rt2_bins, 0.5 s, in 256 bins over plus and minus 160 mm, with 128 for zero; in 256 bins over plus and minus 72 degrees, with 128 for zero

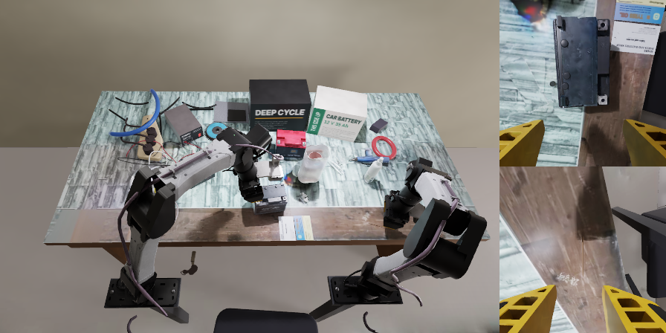R 210 -436 73, 0 1 -100, -95 32 1, 39. L 287 -1 141, 3 -28 -96, -99 -12 1, 68. Camera -162 43 931, 55 -3 -83, -2 -100 3

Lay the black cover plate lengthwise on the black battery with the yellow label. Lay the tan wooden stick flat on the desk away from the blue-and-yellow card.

1 128 128 128 128 128 128 147 128 128 128 128 128 128 71
